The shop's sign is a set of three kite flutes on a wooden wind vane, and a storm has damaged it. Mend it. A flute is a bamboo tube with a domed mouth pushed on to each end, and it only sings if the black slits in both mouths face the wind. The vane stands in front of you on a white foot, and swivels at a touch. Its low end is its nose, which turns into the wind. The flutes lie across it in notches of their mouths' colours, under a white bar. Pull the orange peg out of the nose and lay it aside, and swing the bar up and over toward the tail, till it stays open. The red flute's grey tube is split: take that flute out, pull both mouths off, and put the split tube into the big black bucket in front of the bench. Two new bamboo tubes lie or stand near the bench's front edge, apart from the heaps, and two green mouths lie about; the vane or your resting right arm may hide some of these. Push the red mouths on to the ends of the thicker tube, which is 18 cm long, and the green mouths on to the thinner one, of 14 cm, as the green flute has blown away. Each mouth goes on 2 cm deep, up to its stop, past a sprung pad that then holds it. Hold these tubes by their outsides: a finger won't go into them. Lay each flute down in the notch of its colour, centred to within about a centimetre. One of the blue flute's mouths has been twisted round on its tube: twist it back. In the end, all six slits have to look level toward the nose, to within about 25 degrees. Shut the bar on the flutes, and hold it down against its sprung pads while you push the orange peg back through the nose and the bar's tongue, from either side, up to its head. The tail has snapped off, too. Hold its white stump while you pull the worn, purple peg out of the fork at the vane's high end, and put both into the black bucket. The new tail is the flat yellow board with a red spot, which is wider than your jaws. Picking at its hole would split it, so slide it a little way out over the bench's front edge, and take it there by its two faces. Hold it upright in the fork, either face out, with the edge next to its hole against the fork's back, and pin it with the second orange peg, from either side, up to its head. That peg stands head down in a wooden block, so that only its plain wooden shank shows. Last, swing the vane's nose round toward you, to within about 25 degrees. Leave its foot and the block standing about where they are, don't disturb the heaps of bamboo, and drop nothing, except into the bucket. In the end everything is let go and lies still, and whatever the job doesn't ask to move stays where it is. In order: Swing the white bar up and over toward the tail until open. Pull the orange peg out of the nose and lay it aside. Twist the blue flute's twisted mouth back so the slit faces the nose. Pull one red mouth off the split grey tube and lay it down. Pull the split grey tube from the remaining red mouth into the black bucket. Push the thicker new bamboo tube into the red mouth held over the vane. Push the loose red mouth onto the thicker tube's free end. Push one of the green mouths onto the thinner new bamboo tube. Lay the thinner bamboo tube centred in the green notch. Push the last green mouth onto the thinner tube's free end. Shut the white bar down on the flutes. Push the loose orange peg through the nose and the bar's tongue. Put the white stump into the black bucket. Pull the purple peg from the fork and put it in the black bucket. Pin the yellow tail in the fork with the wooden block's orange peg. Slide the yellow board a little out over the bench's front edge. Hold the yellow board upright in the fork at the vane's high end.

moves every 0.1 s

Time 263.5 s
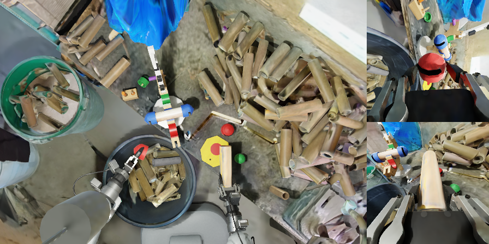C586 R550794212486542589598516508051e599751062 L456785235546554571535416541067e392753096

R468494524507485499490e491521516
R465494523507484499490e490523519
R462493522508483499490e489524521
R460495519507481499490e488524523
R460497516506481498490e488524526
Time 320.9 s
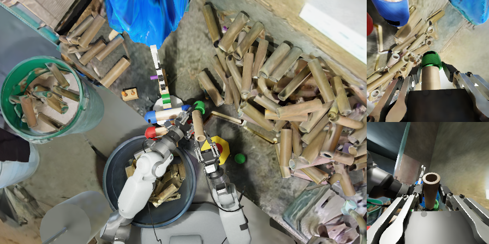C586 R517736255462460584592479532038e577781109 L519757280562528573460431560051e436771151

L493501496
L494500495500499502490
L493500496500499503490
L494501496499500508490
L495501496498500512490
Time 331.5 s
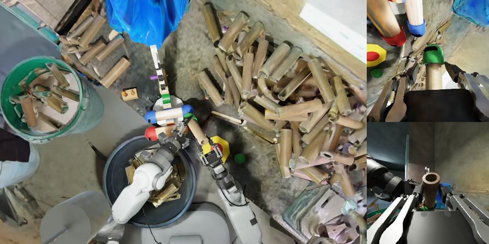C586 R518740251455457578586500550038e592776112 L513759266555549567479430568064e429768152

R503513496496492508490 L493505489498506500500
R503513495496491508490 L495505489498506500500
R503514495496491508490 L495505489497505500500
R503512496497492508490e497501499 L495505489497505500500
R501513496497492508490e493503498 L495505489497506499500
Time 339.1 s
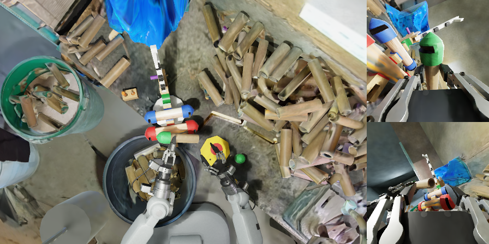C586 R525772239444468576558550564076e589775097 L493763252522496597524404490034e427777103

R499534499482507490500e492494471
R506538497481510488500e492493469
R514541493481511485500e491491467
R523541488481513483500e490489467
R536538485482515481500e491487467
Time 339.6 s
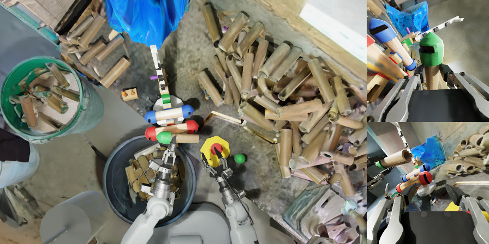C586 R533795236459513590583547531076e584771081 L493763252522496597524404490034e427777103

R543533480483515480500e491486468
R552526477484516480500e491485470
R557518473486517480500e491485472
R558509472489516480500e492485475
R553502473491514482500e494486479
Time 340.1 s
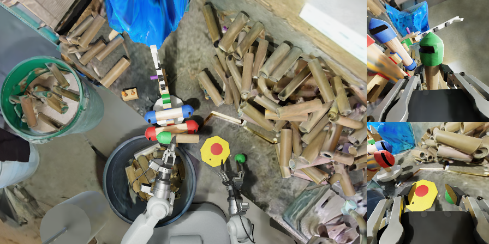C586 R561807224498545589599515495076e581764068 L493763252522496597524404490034e427777103

R546498476493512485500e495488483
R534495481495509489500e496491487
R520496488497505494500e497494492
R507497496e499498497
R502500499
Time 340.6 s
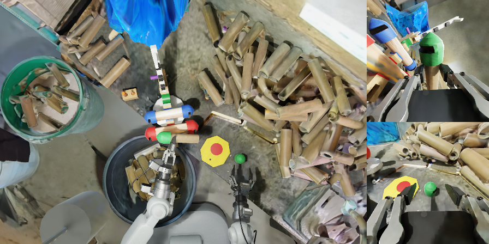C586 R573806218514550586599500484076e579761063 L493763252522496597524404490034e427777103

hold
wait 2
R501505502
R501510503
R502521507e521504513
R502530511e526506518
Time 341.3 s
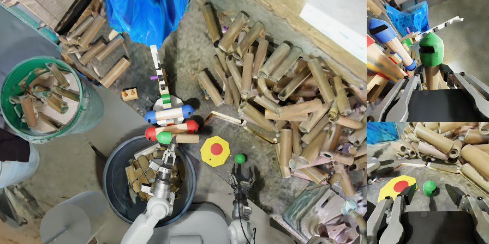C586 R575811220514550586599501483076e582762066 L493763252522496597524404490034e427777103

R502534513
R501533513
R502526513
R502521513e513507519
R501513510e516504516
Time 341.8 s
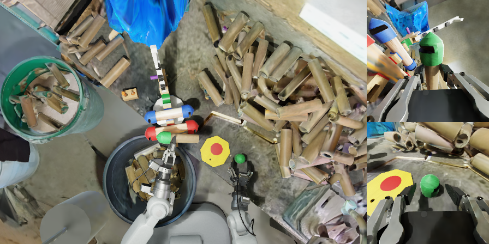C586 R576823225514550585599501483076e587766074 L493763252522496597524404490034e427777103

R500509507
R498505503500500500460
R499502502500500500460
R499500501500500500460
R499500501500500500460
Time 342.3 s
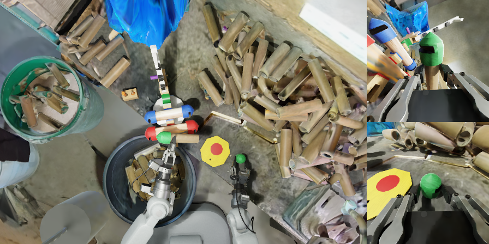C586 R576826227515550585599500483052e589767076 L493763252522496597524404490034e427777103

R499500501500500500460
R499500500500499500460
R499493500
R500486500
R500469501
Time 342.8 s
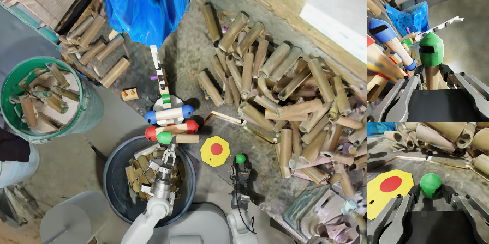C586 R575824227514550585599500484052e589766076 L493763252522496597524404490034e427777103

R501457501e512493497
R501458502e512494498
R500467502
R500483500
R501492501
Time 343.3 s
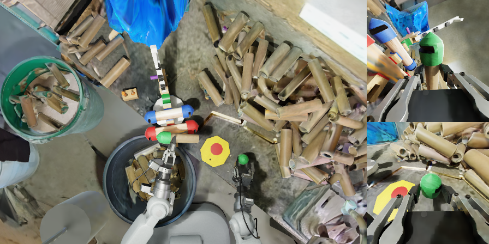C586 R575808227514550586599500484052e592764075 L493763252522496597524404490034e427777103

R501499500
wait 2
R500500500500501501490e499500500
R498501501500501503490e499501501
R494502503500501507490e498502502
R490502505500501511490e497504504
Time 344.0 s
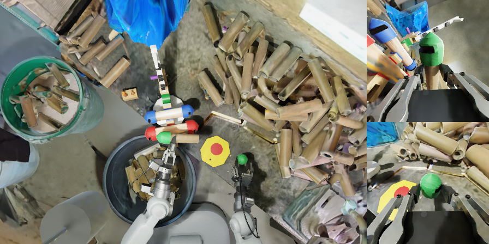C586 R573809227511552585598507483052e592765075 L493763252522496597524404490034e427777103

R488502506500502513490e497505506
R485503507499503515490e496506507
R481502509499503518490e495507509
R478500510500503520490e495507509
R477498511500503522490e495507509
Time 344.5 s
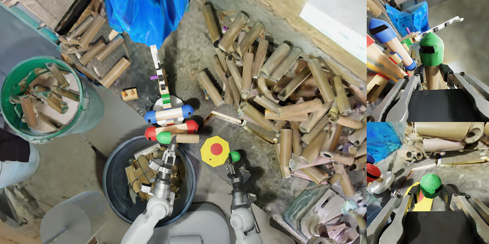C586 R563810231497555583590538478052e590768079 L493763252522496597524404490034e427777103

R474496512499503524490e494508511
R474492514500503525490e494509512
R472488515500503526490e493508512
R472485515500503526490e493508513
R472481516500503527490e493508514
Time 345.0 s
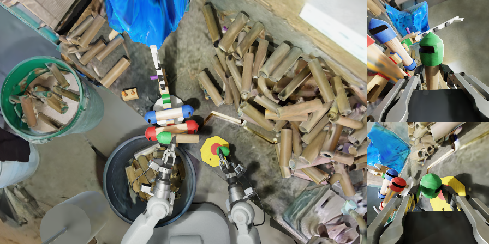C586 R548805237475550583561574473052e587772085 L493763252522496597524404490034e427777103

R472478516500502527490e493508514
R474474516500502527490e493508514
R476472515500502526490e494507514
R478471515500502525490e494507514
R480470514500501525490e494506513
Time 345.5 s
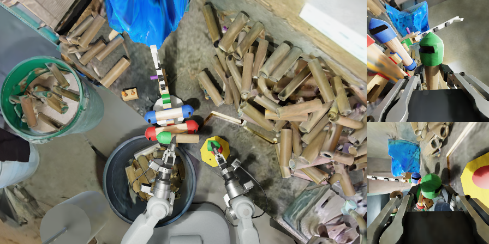C586 R535792243457537583522593470052e584775090 L493763252522496597524404490034e427777103

R483469513500501523490e494506513
R486470512499501521490e494505512
R487472511500500520490e495505511
R491475509500500517490e495504510
R494480507499500514490e496503508
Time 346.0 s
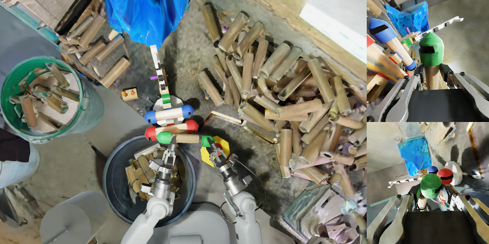C586 R527776248446518582484594469052e582777096 L493763252522496597524404490034e427777103

R495482506500500511490e497503507
R497487505500500508490e497502505
R499493504500500505490e498501503
R500497502e499501502
hold
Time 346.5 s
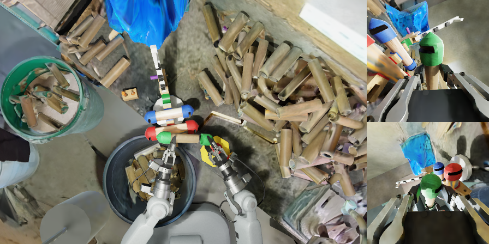C586 R526772250444513582475591468052e581778098 L493763252522496597524404490034e427777103

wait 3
R498499498495506498490
R496498496491511495490
R486490492490513494490e499501505
R485490491489515493490e504503517
R482489494494507496490
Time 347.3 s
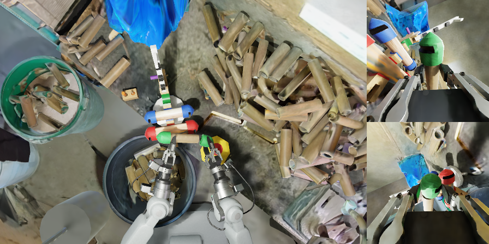C586 R526773248466533588476588458052e579779100 L493763252522496597524404490034e427777103

R482489499
R494498505501500500490e519498513
R496502506502499500490e526496513
R497503506507496499490
R496501505510494500490
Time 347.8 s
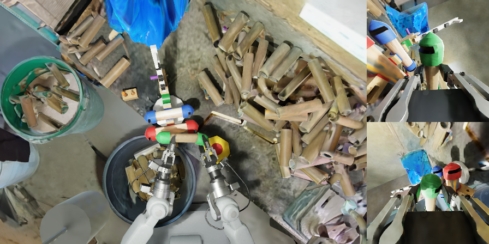C586 R520770250463526589476590464052e585778105 L492762252522495597524404490034e427777103

R498504502509492501490 L502502500
R498504502507490502490e523492499 L502502500
R498504501503490502490e522493505 L502502500
R497502501500491502490
R498500501500495501490
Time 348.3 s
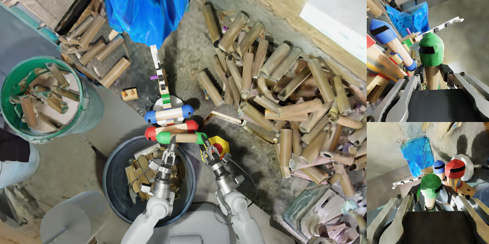C586 R520771251449517584477592468052e593775104 L492763252522496597525404490034e427777103

hold
hold
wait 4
R496499499
R493499499
R490498498
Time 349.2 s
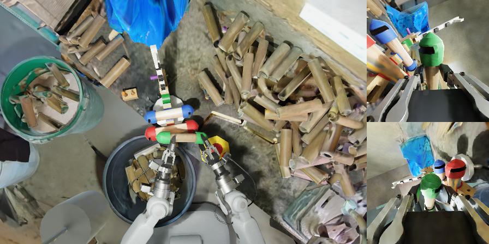C586 R519771251449517584478592468052e593775105 L492763253522496597525404490034e427777103

R487496497
R487496497
R488496497
R491497497
R492498497
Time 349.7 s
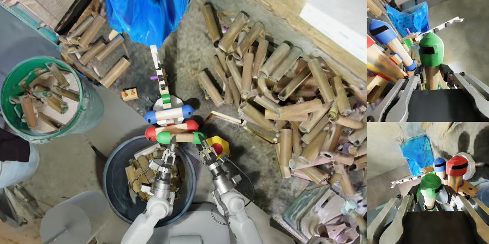C586 R517770251450517585478592468052e591776106 L492763253522495597525404490034e427777103

R493498497
R493498497
R493498497
R493498497
R493498497
R493498497
R494498497
R495498497
R496499497
R497499497
R498500497
R499500497
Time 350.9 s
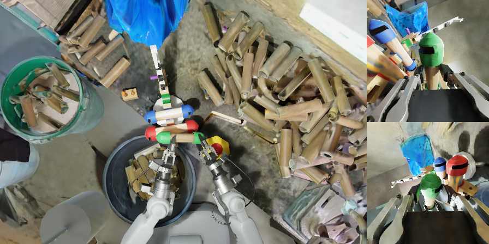C586 R517770251449517584478592468052e592776106 L492763252522495597524404490034e427777103

R498500497500500500514 Le495499503
R498500498500500500508 Le495499503
R497500498499499501506
L495500501
L495499501
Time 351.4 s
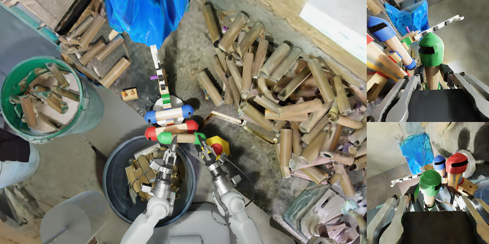C586 R516770250448517584478592467059e592776105 L493763252523496597524404490034e427777104

L497500501
R506501500
R510502499
R522505494 L496500507495498498490
R531506490 L493501514490496497490
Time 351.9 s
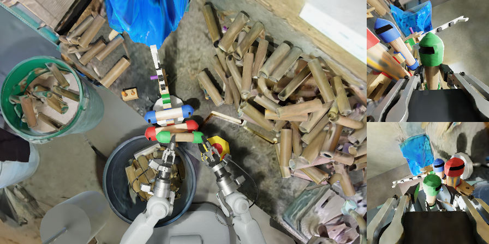C586 R522771249448517584477592467059e595774103 L491765254520502598523403497034e427777107

R535505487 L489495526483494494490
R532503484 L486494535477492492490
R521502488500501500487 L482489541476491491490e518500569
R511502494500501500487 L482490543475490490490e515491583
R502500497500500500489 L480494546474490491490
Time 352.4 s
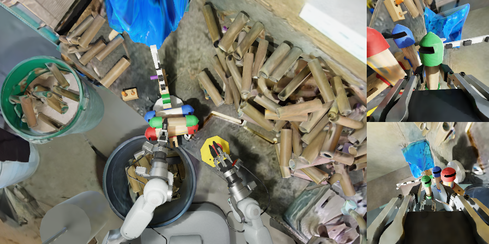C586 R532772244449517584477592468048e601769095 L483768270509545589505411544034e435776135

R501500499500500500495 L482498546473490491490
L480502545474490491490e509461582
L481504543475491492490e500452576
L481503533481493496490
L487502524487494497490
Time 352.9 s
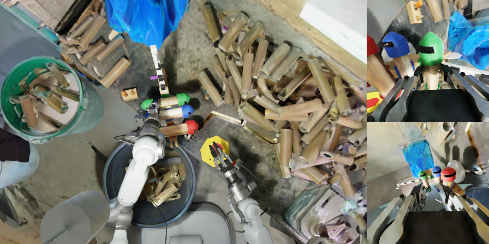C586 R533772244449517584477592468045e601769094 L474770288506576565485437576034e439760169

L497503511493498498490e496483518
L500502504e492492507
L498501501
hold
hold
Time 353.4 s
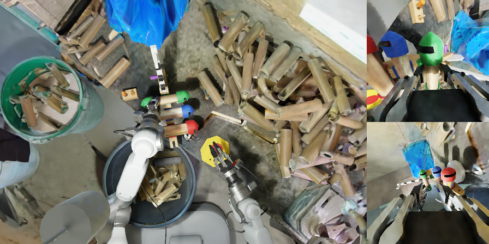C586 R533772244449517584477592468045e601769094 L474771290507579562484440578034e438756173

hold
Re501500500
R501500500501500498500e500500500
R502501501503500495500e499500499
R502501501504500494500e497501499
R503501501504501492500e496502498
R503502502505501490500e495502498
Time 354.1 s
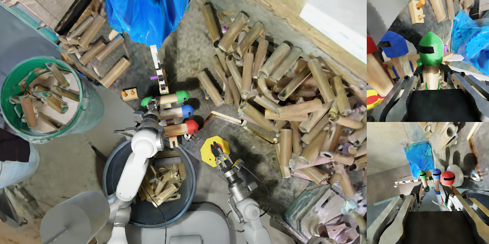C586 R534772244451517585488596474045e600769094 L474771290507579562484440578034e438756173

R503500502507501489500e495502497
R502500501508501488500e494502496
R500502500508501486500e493502496
R499502500508500485500e492502496
R498502499508500484500e492503496
